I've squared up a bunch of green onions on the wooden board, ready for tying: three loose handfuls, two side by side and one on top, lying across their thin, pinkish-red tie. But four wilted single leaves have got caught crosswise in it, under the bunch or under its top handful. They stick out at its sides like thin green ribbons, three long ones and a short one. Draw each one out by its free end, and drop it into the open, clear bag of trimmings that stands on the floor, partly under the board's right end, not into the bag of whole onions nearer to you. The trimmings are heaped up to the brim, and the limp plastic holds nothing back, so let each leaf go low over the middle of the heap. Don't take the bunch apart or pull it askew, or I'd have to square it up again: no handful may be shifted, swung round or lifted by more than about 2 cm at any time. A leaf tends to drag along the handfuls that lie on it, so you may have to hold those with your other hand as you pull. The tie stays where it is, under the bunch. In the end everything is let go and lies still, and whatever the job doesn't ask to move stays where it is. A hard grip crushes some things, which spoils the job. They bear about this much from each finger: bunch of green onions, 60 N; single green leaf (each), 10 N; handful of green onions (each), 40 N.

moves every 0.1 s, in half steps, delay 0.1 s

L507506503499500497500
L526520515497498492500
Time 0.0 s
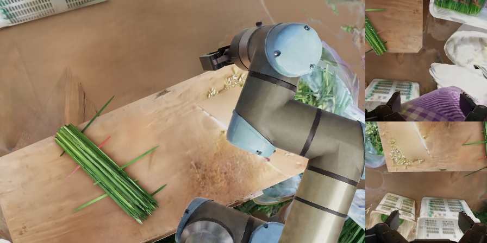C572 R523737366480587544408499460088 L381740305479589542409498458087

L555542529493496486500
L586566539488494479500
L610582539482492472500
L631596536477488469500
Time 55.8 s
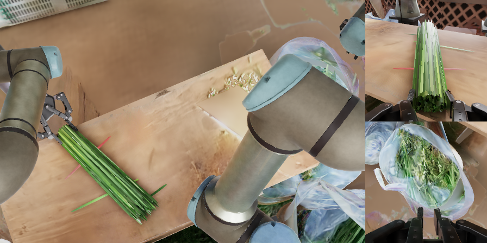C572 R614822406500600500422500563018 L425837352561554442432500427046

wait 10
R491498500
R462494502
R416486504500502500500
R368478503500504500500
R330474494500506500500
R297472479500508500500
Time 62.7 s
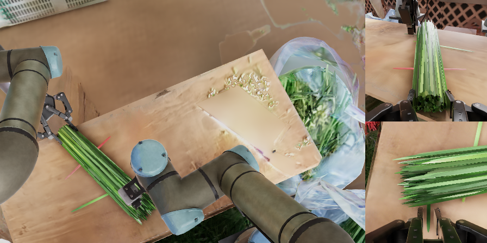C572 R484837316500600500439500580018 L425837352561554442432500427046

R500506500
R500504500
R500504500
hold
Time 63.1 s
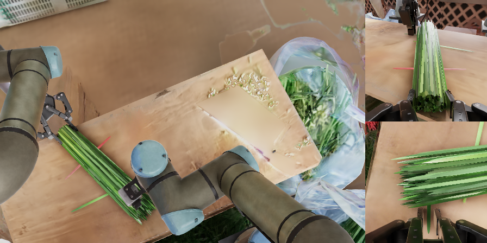C572 R484838316500600500439500580018 L425837352561554442432500427046

hold
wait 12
R499500502
R499502502
hold
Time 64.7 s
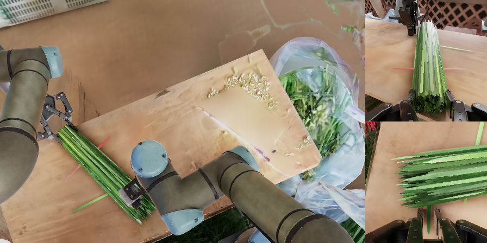C572 R484839316500600500439500580018 L425837352561554442432500427046

hold
hold
hold
R500500500500500500486
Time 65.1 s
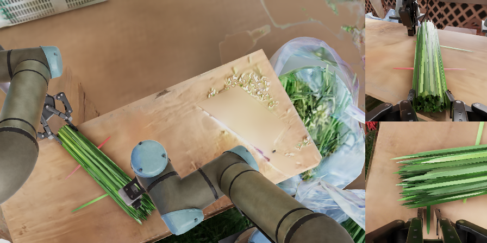C572 R484839316500600500439500580018 L425837352561554442432500427046

R500500500500500500486
R500500500500500500487
hold
hold
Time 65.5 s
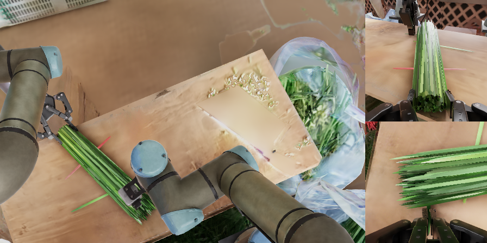C572 R484839316500600500439500580005 L425837352561554442432500427046

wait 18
R504498502
R506498505
R515498511
R522498515
R527500517
R529500518
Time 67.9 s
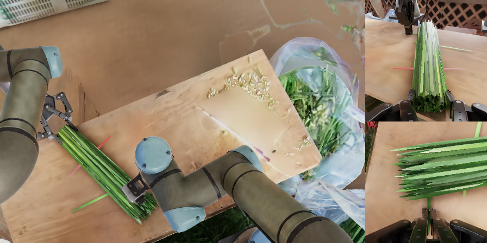C572 R486838318500600500439500580005 L425837352561554442432500427046

R528500520
R528498520
R526500519
R519500511
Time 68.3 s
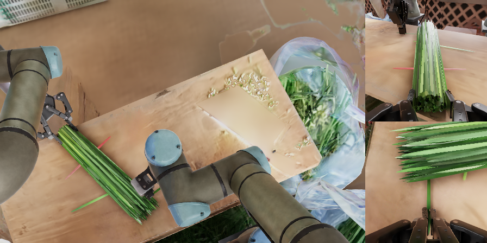C572 R491838322500600500439500580005 L425837352561554442432500427046

R518498513
R519496511
R518486513
R514476509
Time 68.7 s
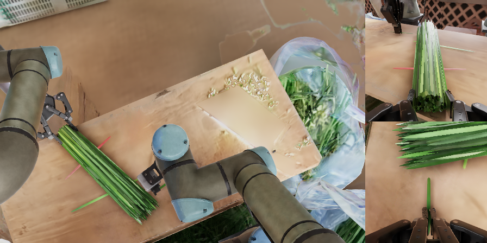C572 R495838325500600500439500580005 L425837352561554442432500427046

R511468510
R509474509
R506474505
R501470503
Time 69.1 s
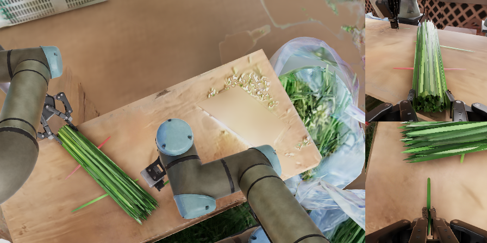C572 R496833326500600500439500580005 L425837352561554442432500427046

R501464503
R501464503
R502466501
R501464503
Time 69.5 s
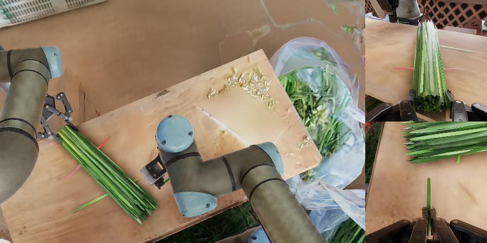C572 R497828326500600500439500580005 L425837352561554442432500427046

R501466503
R501470503
R501482503
R501492503
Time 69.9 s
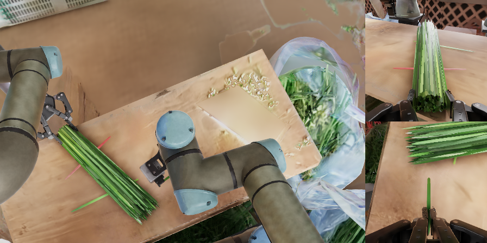C572 R497822326500600500439500580005 L425837352561554442432500427046

hold
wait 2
R504498511
R513492537
R532488577
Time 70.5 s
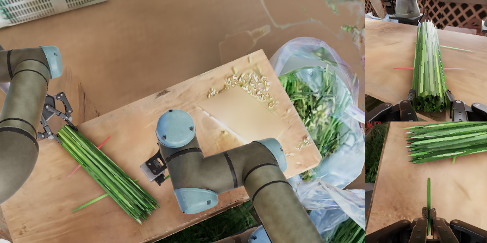C572 R497821327500600500439500580005 L425837352561554442432500427046

R556482615
R586482645
R620480666
R658486675
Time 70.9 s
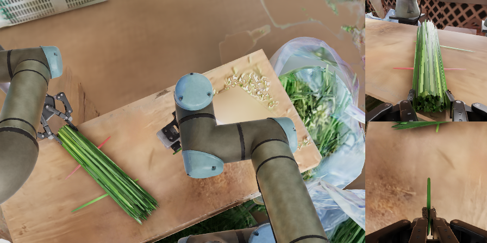C572 R509818348500600500439500580005 L425837352561554442432500427046

R694490670
R726498654
R750504630
R763512599
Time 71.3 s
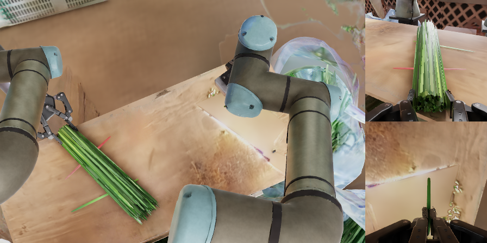C572 R538817375500600500439500580005 L425837352561554442432500427046

R761518567
R743522538
R709522513
R662518500
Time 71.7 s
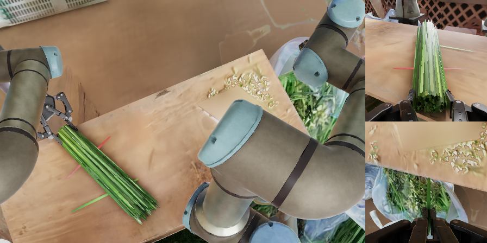C572 R585819389500600500439500580005 L425837352561554442432500427046

R600512495
R546506497
R512504499
hold
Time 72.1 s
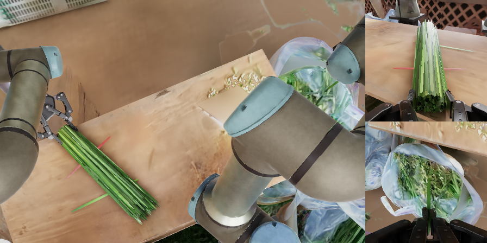C572 R606822389500600500439500580005 L425837352561554442432500427046

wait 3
R501510503
R509540509
R515584516
R517628519
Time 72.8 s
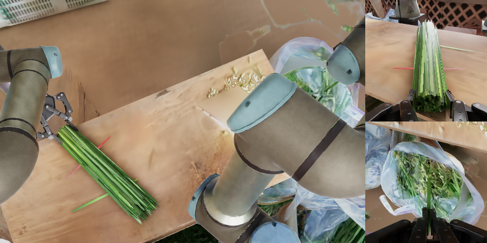C572 R607823390500600500439500580005 L425837352561554442432500427046

R516660518
R510682511
R499690502
R489688490
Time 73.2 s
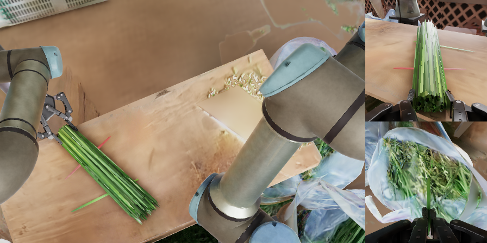C572 R611854393500600500439500580005 L425837352561554442432500427046

R483672481
R478648476
R478614476
R484572482
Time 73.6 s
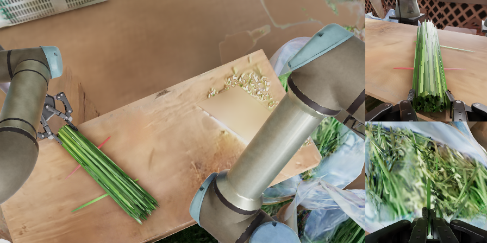C572 R609881391500600500439500580005 L425837352561554442432500427046

R490534489
R495508496
hold
hold
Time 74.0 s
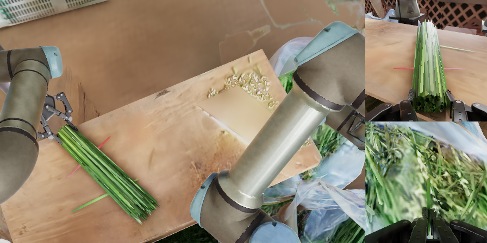C572 R607890389500600500439500580005 L425837352561554442432500427046

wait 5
R500498500500500500514
R500496500500500500513
R500496500500500500513
R502496501
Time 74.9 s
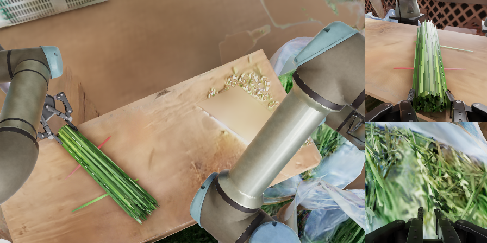C572 R606890389500600500439500580017 L425837352561554442432500427046

hold
hold
R503488504
R508462511
R516422518
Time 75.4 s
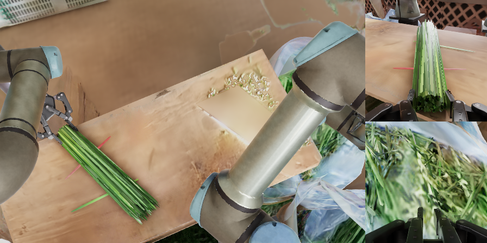C572 R606889389500600500439500580018 L425837352561554442432500427046

R522380524
R520348523
R515326516
R507314508
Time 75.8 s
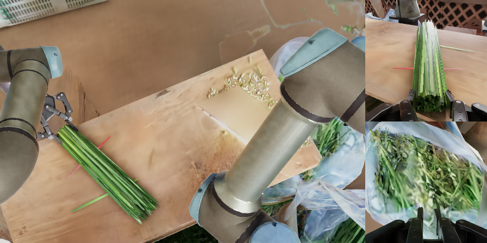C572 R609871392499600499439500580018 L425837352561554442432500427046

R497312496
R488322488
R483346481
R483382481
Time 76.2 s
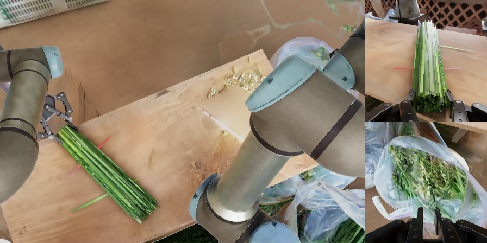C572 R609838392500600500439500580018 L425837352561554442432500427046

R488424488
R495464496
R500490500
hold
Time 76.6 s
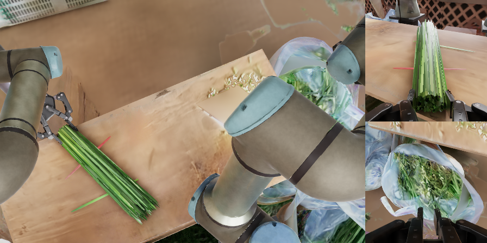C572 R606822389500600500439500580018 L425837352561554442432500427046

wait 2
R494500504
R476500508
R447500519
R417500525500502500500
R387500528
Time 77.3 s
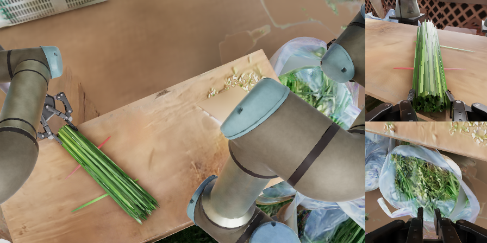C572 R601822391500600500440500580018 L425837352561554442432500427046

R360500529500504500500
R336502524
R317502517500506500500
R301502503
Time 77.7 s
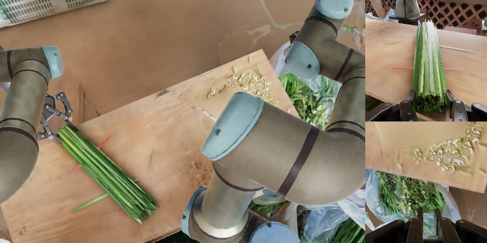C572 R580821396500600500441500581018 L425837352561554442432500427046

R286502489500506500500
R278504469500506500500
R274504450500506500500
R275504428500506500500
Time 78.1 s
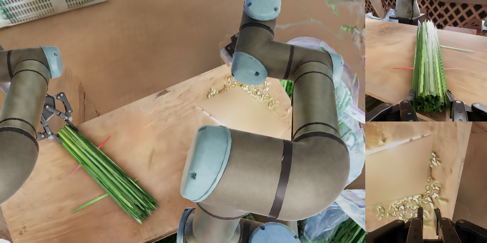C572 R537822393500600500444500583018 L425837352561554442432500427046

R281504407500506500500
R290504387500506500500
R303504369500506500500
R321504355500506500500
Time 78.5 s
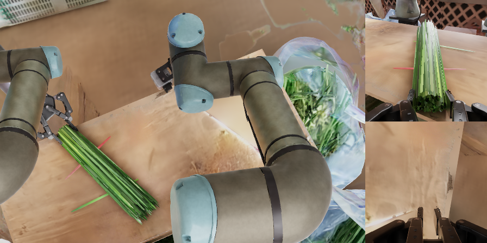C572 R498822377500600500447500585018 L425837352561554442432500427046

R340504344499506502500
R362506339499506502500
R382506335
R402506338498504499500
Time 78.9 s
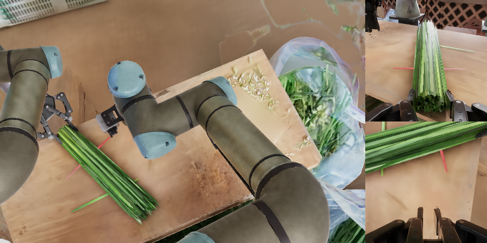C572 R472823353499600500450500587018 L425837352561554442432500427046

R421504345498504499500
R440506356498506499500
R456506370
R469506388
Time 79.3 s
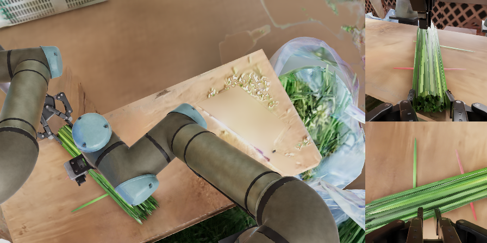C572 R456823322500600500453500588018 L425837352561554442432500427046

R479504410500502500500
R488504432
R493502459
R498502481
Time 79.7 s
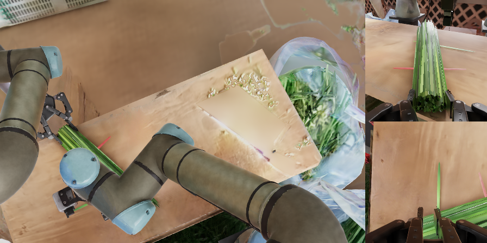C572 R452824307500600500454500589018 L425837352561554442432500427046

R501502494
hold
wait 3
R488526512
R465576536
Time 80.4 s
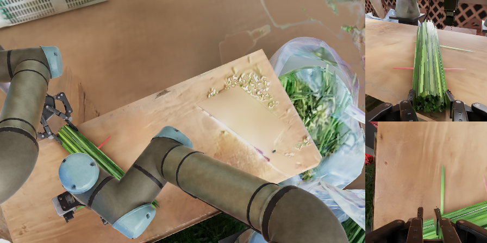C572 R451824306500600500454500589018 L425837352561554442432500427046

R459600545
R472568531
R491520509
hold
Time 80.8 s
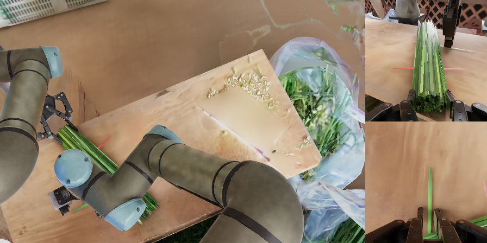C572 R446837311500600500454500589018 L425837352561554442432500427046

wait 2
R499500502
R499504502
R499506502
R499508502
R502508501
R502506501
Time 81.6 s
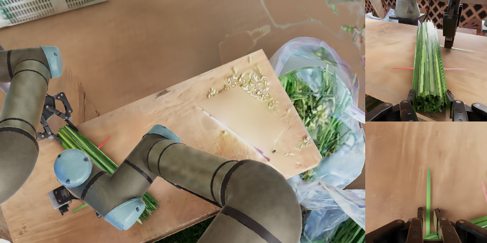C572 R445838311500600500454500589018 L425837352561554442432500427046

R503506499
R503506499
R501506498
R503506499
R503506499
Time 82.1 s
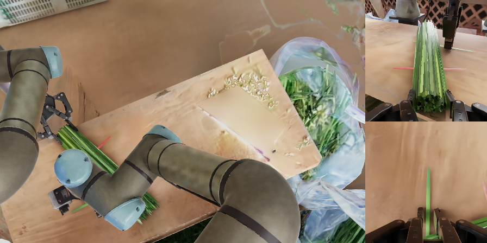C572 R445838311500600500454500589018 L425837352561554442432500427046

R503504499
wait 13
R500502500
R500502500
R500500500
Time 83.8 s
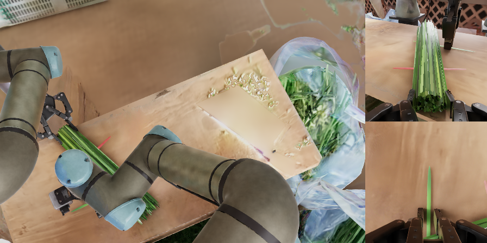C572 R446839311500600500454500589018 L425837352561554442432500427046

hold
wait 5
R500500500501500498487
R500500500501500498487
R500500500501500498487
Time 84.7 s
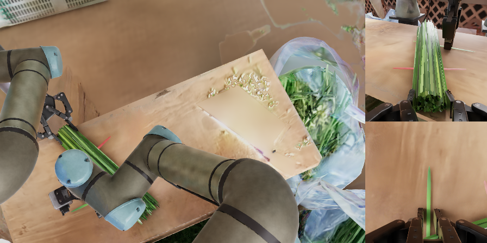C572 R446839311500600500454500589012 L425837352561554442432500427046

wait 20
R496498498
R493498497
R482498491
R473498487
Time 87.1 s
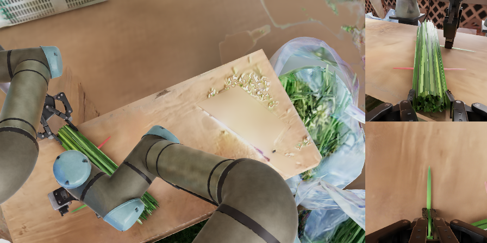C572 R445839311500600500454500589005 L425837352561554442432500427046

R468498484
R468498484
R469498485
R468498484
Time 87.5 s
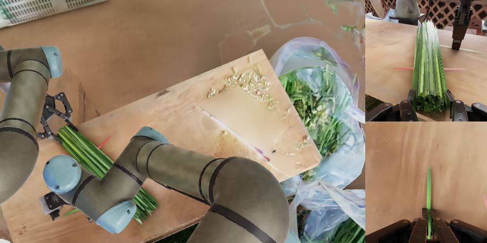C572 R440839308501600500454500589005 L425837352561554442432500427046

R469498485
R473498487
R475498488
R471500486
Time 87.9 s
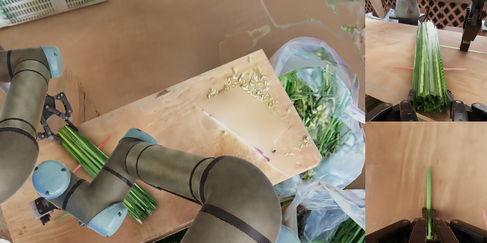C572 R435839306501600500454500589005 L425837352561554442432500427046

R468500484
R468500484
R469498485
R469498485
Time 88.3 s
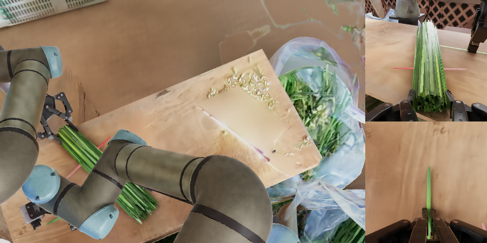C572 R430839303501600500454500589005 L425837352561554442432500427046

R469498485
R473500487
R483496485
R493492481
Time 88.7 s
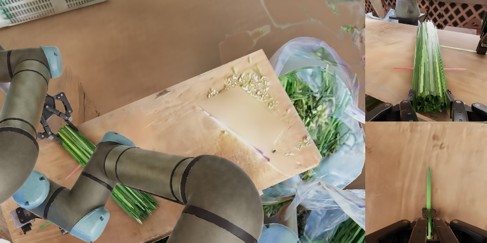C572 R425839301501600500454500589005 L425837352561554442432500427046

R499492484
R505486485
R514484485
R518478480
